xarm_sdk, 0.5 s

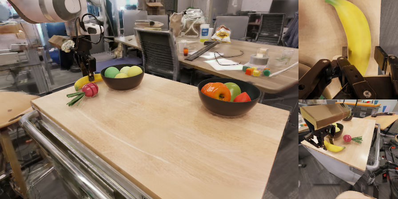R 593 263 29, 1 0 -100, 13 99 0, 47. Camera 207 -385 292, 68 57 -47, 63 -78 -3
arm.set_servo_cartesian([592.9, 263.4, 28.7, 179.9, 0.6, 172.4])
arm.set_gripper_position(458)

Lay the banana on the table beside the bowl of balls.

arm.set_servo_cartesian([591.3, 263.3, 117.2, 180.2, 0.1, 172.1])
arm.set_gripper_position(847)
